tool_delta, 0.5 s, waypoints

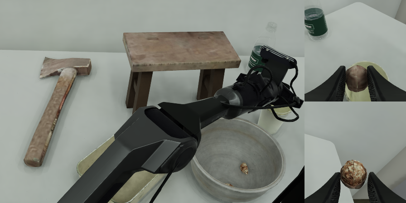R 558 517 674, 40 18 90, 79 -56 -24, 31. L 377 583 719, 55 49 68, 80 -7 -60, 25. Camera 718, 9 68 73, 99 -13 0

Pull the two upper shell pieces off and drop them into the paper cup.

R500500499500500500489 L493514517496506511489
